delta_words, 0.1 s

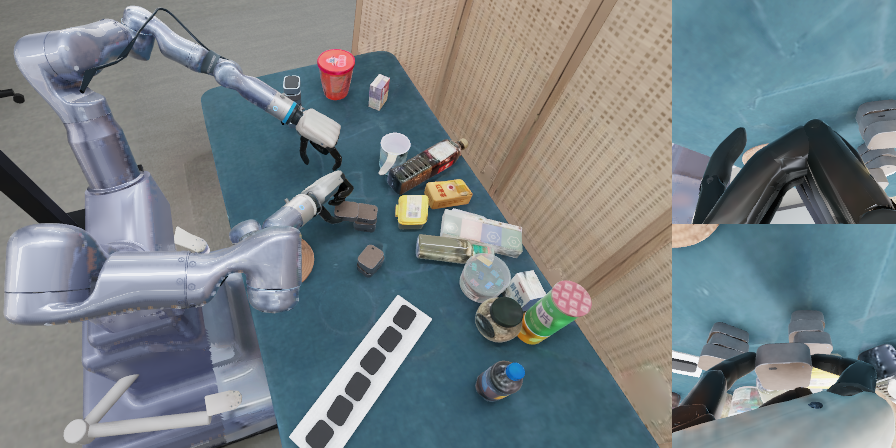R 12 805 544, 49 87 -8, 16 0 99, 46, tips 8 92 122, -3 130 144, -13 80 91, -31 83 85, -46 81 73. L -41 808 693, -10 90 -42, 95 -4 -31, 67, tips 15 86 127, 30 142 139, 33 73 86, 42 80 64, 58 79 56. Camera 907, 0 85 53, 100 0 0

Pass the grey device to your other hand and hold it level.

R left 25 up 3 near 17 ccw 8 close 20i500500500 L left 5 up 6 near 34 tipnear 4 cw 7 tipleft 2 open 7t500501499i500499500
